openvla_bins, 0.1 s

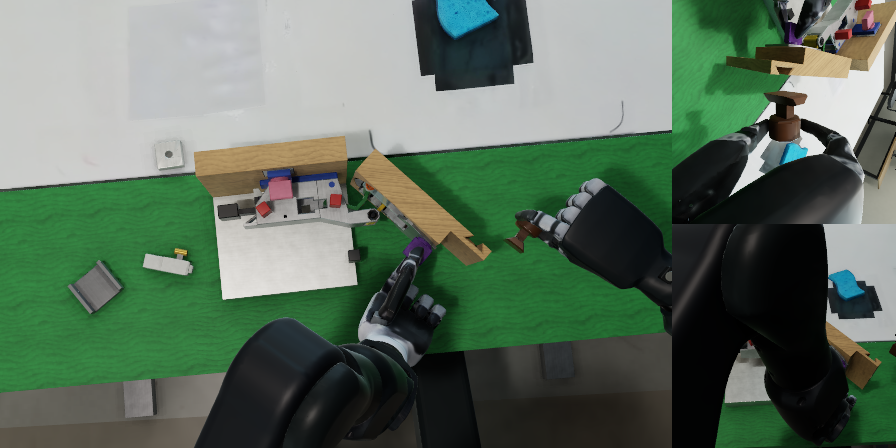R 212 0 1049, -61 -29 74, -59 -47 -66, 26, tips 6 95 172, 8 141 187, -6 94 121, -25 98 124, -43 98 120. L 94 32 1112, 39 -91 16, -9 14 99, 9, tips 5 120 161, 5 156 166, 14 113 108, 34 116 106, 51 119 104. Camera 1218, 0 -13 -99

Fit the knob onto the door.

126 128 129 126 125 131 0 128 128 128 128 128 128 128 128 128 128 128 128 128 128 128 128 128 128 128 128 128 0 128 128 128 128 128 128 128 128 128 128 128 128 128 128 128
